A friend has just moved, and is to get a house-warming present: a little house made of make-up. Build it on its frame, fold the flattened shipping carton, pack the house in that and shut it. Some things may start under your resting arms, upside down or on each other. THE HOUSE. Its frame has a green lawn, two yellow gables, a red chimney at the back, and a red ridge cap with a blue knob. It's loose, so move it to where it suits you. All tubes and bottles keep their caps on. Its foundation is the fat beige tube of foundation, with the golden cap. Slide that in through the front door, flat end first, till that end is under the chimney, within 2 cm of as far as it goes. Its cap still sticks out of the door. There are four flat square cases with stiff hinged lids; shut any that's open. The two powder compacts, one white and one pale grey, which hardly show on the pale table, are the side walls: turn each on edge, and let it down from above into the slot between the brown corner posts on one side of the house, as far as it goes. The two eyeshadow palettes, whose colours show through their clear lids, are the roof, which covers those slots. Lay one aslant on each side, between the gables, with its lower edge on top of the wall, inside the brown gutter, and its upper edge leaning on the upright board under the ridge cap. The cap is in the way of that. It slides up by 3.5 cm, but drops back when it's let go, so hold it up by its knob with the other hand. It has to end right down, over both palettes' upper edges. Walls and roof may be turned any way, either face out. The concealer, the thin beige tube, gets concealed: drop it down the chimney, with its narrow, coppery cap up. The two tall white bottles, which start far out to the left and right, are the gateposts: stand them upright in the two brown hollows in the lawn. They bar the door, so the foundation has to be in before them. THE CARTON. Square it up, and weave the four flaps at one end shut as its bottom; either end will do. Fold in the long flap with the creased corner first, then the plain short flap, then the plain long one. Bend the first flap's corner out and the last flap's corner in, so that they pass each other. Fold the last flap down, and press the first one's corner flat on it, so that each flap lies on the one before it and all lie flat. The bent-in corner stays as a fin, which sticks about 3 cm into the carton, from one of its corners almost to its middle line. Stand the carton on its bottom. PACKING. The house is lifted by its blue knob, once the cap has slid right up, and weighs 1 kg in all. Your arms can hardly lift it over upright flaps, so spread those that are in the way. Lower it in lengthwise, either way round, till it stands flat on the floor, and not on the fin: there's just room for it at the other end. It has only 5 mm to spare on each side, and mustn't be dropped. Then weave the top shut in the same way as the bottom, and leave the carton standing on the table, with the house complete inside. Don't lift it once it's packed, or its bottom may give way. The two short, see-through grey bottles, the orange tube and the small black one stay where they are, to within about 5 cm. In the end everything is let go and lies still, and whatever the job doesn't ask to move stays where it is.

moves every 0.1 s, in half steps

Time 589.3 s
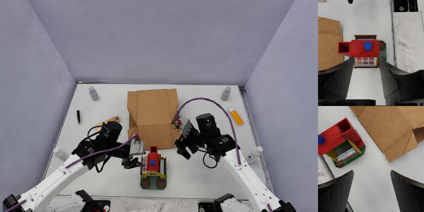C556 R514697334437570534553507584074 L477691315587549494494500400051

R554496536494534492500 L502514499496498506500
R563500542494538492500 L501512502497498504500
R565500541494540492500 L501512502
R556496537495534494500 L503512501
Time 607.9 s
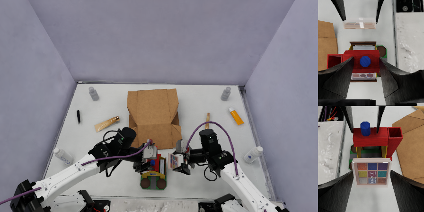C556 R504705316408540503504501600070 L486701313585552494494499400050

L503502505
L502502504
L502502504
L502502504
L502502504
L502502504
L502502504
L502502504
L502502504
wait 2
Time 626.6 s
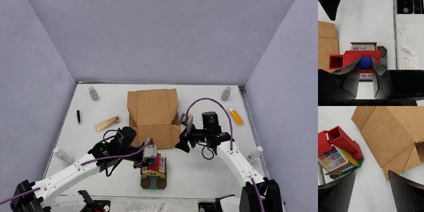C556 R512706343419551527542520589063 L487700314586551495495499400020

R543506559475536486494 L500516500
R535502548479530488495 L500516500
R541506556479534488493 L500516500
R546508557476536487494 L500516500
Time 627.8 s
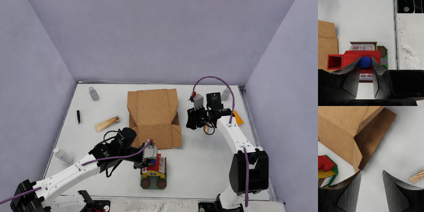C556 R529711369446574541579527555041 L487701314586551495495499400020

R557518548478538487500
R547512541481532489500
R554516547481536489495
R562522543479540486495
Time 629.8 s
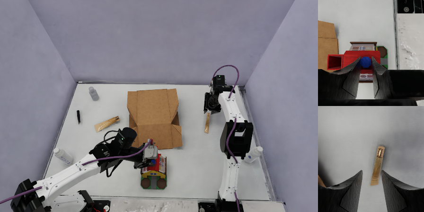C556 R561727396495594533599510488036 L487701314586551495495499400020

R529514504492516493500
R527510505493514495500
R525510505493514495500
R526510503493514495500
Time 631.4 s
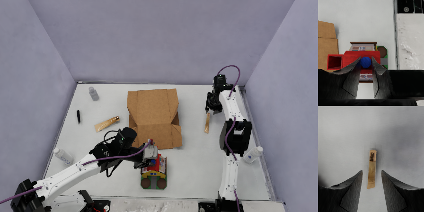C556 R565729398500595530598506480036 L487701314586551495495499400020

R508502498
R506502499
R506502499
R506502499
R506500499
R506500499
R506500499
R506502499
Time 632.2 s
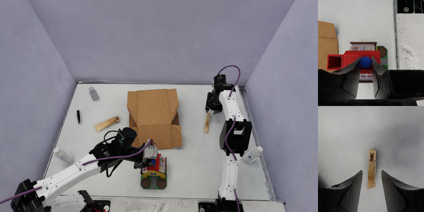C556 R565729398500595530598506479036 L487701314586551495494499400020

R506502499
R506502499
R506502499
R504502500
R504502498
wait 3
L497500499500500500531
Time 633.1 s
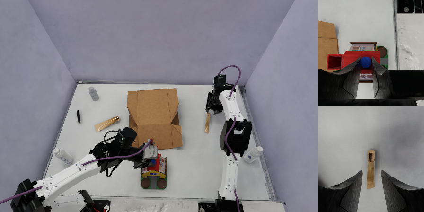C556 R566729398501596529598506479036 L487701314586551495494499400020

L497500499500500500531
L499500498500500500529
L498498505
L499500507
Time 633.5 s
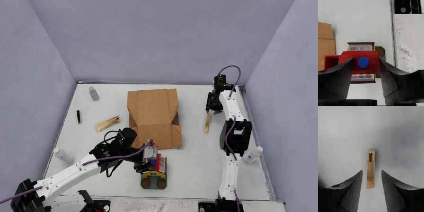C556 R566730398501596529597506478036 L487701313586550492493497400050

L497500508505496502500
L497500508
L498500510505496502500
L498498510505496502500
L498498510505496502500
L498500510505496502500
L498500510505496502500
L498498510505496502500
L498498510505496502500
L498498510505496502500
L498500510505496502500
L498500510505496502500
L498498510
L497498508
L497498508
L498498510
L497498508
L497498508
L497498508
L497498508
L497498508
L497498508
L497498508
L497498508
L497498508
L499498507
L499498507
R500512509497498499500 L477478512501496502500
R501524515493498499500 L455458518499494503500
R501538524491498500500 L437438518497494504500
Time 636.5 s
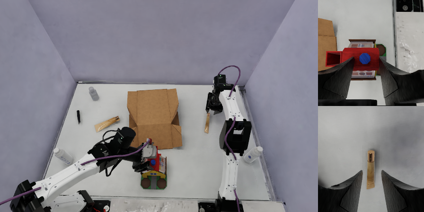C556 R566730399501596529597505478036 L484701314584553495497496400050

R500538522491498500500 L448436512
R499544512491498500500 L462434519490496503500
R499542507493498499500 L472434529482492504500
R495538513 L472442547473486509493
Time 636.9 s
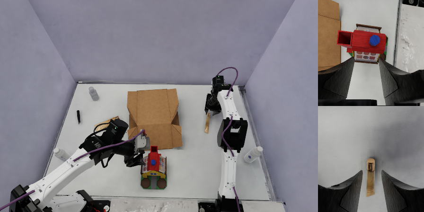C556 R566737400501597524597505478036 L475697320579561499507489401049

R492542520 L470458553468482512493
R492532520 L468480543463484512492
R492522520 L466490539461482511500
R494514519 L465498542460480509500
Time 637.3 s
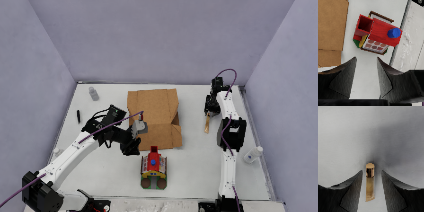C556 R567740400501597523597504478036 L468698329571570497524472407041

R495510518 L466504544461480506500
R495510516 L466512544461478506500
R495510516 L466516544462476503500
R495510516 L469522545463476503495
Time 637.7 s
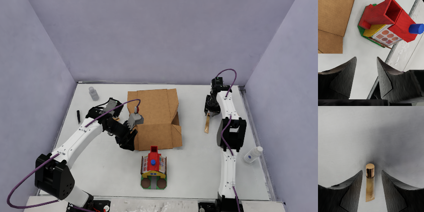C556 R567740400501597523597504478036 L460706336564576490540456420040

R495510516 L469528546465476502495
R495510516 L483514538474482497500
R495510516 L485520537478482495500
R495510516 L486522536479482495500
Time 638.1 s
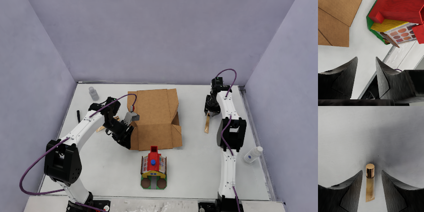C556 R567740400501597523597504478036 L454714340560578483551446433036

R495510516 L485526541481482494500
R495510516 L494512537488486493500
R495508516 L499508534491488491500
R495508513 L503498532496490491500
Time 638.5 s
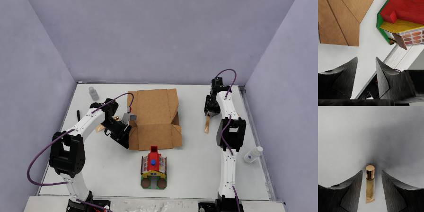C556 R567741401501597523597504478036 L450721343559578479557441443036

R495504512 L503500532496488491500
R495502512 L501502533496488491500
R495502512 L503500530496490491500
R495502512 L505496529499492489500
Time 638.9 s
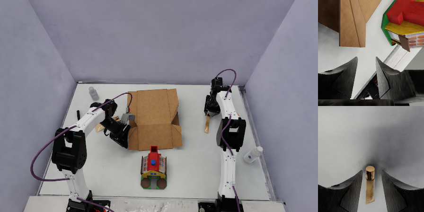C556 R567741401501597523597504478036 L449725344559577477560439449036

R495502512 L506494530500492491500
R495502512 L505492529500492491500
R495502512 L506494530500492491500
R495502512 L505494529500492491500
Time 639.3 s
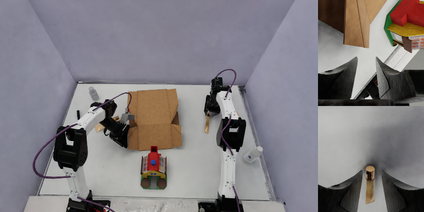C556 R567741401501597523597504478036 L448727345559577476561438451036

R494502510 L508490525502492490500
R494502510 L510484524504494489500
R494502510 L512482523505494488500
R494502510 L513482522505496488500
R494502510 L513482522505496488500
R494502510 L513482522505496488500
R494502510 L513482522505496488500
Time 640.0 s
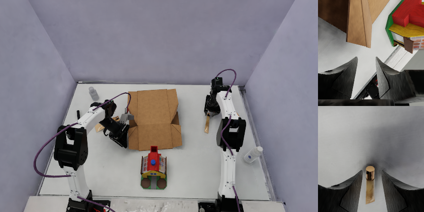C556 R567741401501597523597504478036 L447728346559577475562437453036

R494502510 L513482522505496488500
R495502509 L512482521505496488500
R496502504 L512484516504496489500
R496500504 L511488508502498490500
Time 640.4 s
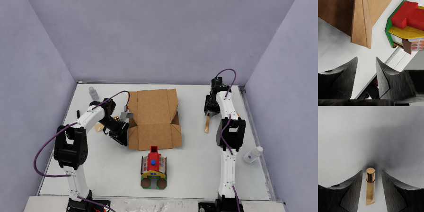C556 R567741402501597524597504478036 L447727348560576478562437453036

R495500503 L511492504501498493500
R495500503 L511492504501500493500
R496500502 L509492505502500495500
R495500503 L509492505502500495500
R495500503 L509492505502500495500
R496500502 L508492503
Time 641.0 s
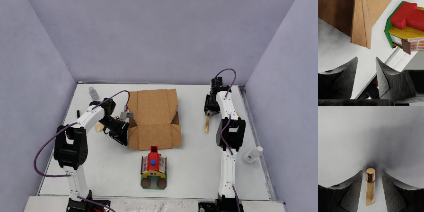C556 R567741402501597524597504478036 L447726348561576478562437453036

R496500500 L508494503
R496502500 L510494502
R496502500 L508494503
R496502500 L508494503
R496502500 L510494502
R496502500 L510494502
R496502500 L508494503
R496502500 L508494503
R496502500498498501471 L508494503
R496502500498498501471 L508494503
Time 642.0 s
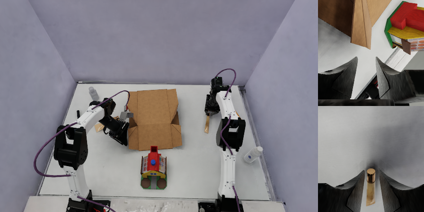C556 R567741403501597525597504478022 L447726348561576478562437453036

R497500499498498501480 L508494503
R495502494498498501493 L508494503
R496502493497498499493 L508494503
R496502491496498502493 L505496502
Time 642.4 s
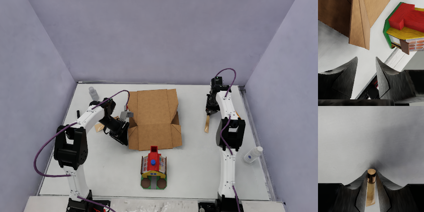C556 R567741403501597526597504478016 L448726348562575478561436453036

R496502493 L504498503
R496502493
R496502493
R496502493
R496502493
R496502493
R496502493
R496502493
R496502493
R496502493
R496502493
R496502493
R496502493
R496502493
R496502493
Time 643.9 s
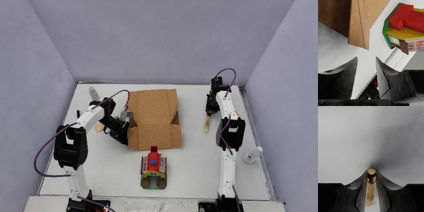C556 R567741403501597525597504478016 L448726349563575478560436453036

R496502496
R496500497
hold
hold
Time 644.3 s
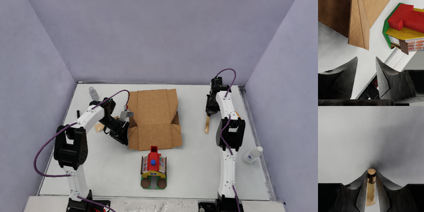C556 R567741402501597524597504478016 L448726349563575478560436453036

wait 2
R497470495504498500490 L500500500503494496500
R496440491510498497490 L499500503505488491500
R495436489510498497490 L500500500506486490500
R479414488520492495490 L497498499508484489500
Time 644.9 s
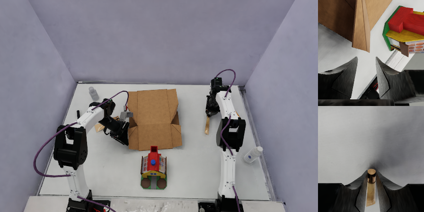C556 R566741400501597523598504478015 L449727349565573480560434455036

R460392495531484491490 L496488502512482488500
R459396498533484490490 L498482505514484488500
R447392511543480488490 L499482507515482486500
R444402517547478486490 L499486507515480486500
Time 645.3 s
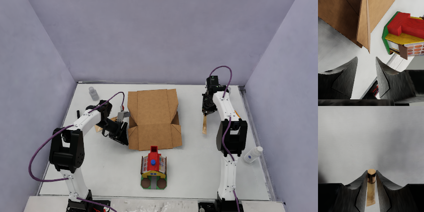C556 R558731397501595530599504486015 L449727349569571487561433457036

R459426511539482485490 L499488503513482487500
R453424510542480486490 L498488505513482487500
R450418511547480486490 L501484511515482486500
R459422507545484487490 L500486509514482488500
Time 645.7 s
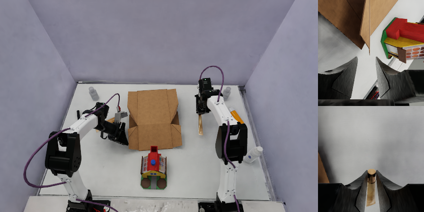C556 R548725394501591543600499500015 L448727349574567496560431460036

R452408506547482488490 L499486507516482488500
R446402509550482489490 L498486510516482488500
R453410503548484489490 L498486510516482488500
R448410499549484491490 L498486510513486489500
